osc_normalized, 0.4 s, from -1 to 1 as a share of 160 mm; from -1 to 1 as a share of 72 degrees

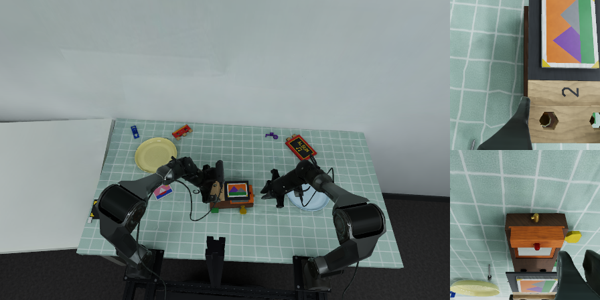R 247 -124 96, -5 49 -87, -99 -11 0, 16. L 256 59 96, 5 -51 -86, -100 -10 0, 79. Camera -141 30 1025, 53 1 -85, 6 -100 3

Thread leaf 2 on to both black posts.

[0.000, 0.000, 0.000, 0.000, 0.000, 0.000, 0.68, -0.001, 0.002, -0.016, 0.000, 0.000, 0.000, -0.35]
